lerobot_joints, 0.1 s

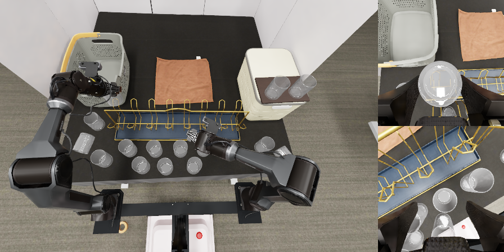R joints 57 92 -58 -23 61 99, 227 -115 145, 30 -15 -94, -53 -85 -3, 97. L joints 3 98 -85 -8 54 8, 437 290 244, 48 -9 -87, -8 -99 6, 67. Camera 0 0 850, 40 -6 -92, -5 -100 4
{"right_j1.pos": 57.2, "right_j2.pos": 92.2, "right_j3.pos": -58.3, "right_j4.pos": -23.4, "right_j5.pos": 61.3, "right_j6.pos": 98.8, "right_grip.pos": 97, "left_j1.pos": 3.1, "left_j2.pos": 97.6, "left_j3.pos": -85.0, "left_j4.pos": -8.1, "left_j5.pos": 53.5, "left_j6.pos": 8.4, "left_grip.pos": 67}

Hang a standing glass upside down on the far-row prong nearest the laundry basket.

{"right_j1.pos": 57.2, "right_j2.pos": 92.8, "right_j3.pos": -57.8, "right_j4.pos": -23.7, "right_j5.pos": 61.7, "right_j6.pos": 98.8, "right_grip.pos": 98, "left_j1.pos": 3.4, "left_j2.pos": 98.1, "left_j3.pos": -84.5, "left_j4.pos": -5.3, "left_j5.pos": 50.6, "left_j6.pos": 9.3, "left_grip.pos": 56}
